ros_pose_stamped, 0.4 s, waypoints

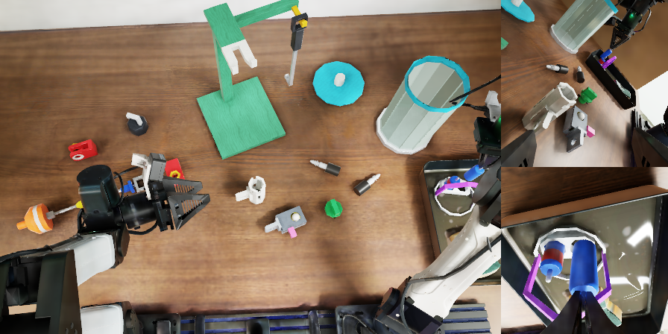R 291 -468 108, -26 4 -96, -21 -98 1, 4. L 244 100 138, 29 -95 -14, -63 -30 71, 64. Camera -1 5 890, 36 0 -93, -4 -100 -1
right_pose: {position: {x: 0.2912, y: -0.4677, z: 0.1084}, orientation: {x: -0.986, y: 0.105, z: 0.133, w: 0.009}}
right_gripper: {position: 0.0042}
left_pose: {position: {x: 0.2443, y: 0.0998, z: 0.1376}, orientation: {x: 0.735, y: -0.177, z: 0.331, w: 0.564}}
left_gripper: {position: 0.0644}

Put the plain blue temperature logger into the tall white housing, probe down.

right_pose: {position: {x: 0.2912, y: -0.4562, z: 0.1626}, orientation: {x: -0.993, y: 0.087, z: 0.060, w: 0.060}}
right_gripper: {position: 0.0000}
left_pose: {position: {x: 0.2402, y: 0.0949, z: 0.1673}, orientation: {x: 0.723, y: -0.082, z: 0.194, w: 0.658}}
left_gripper: {position: 0.0655}
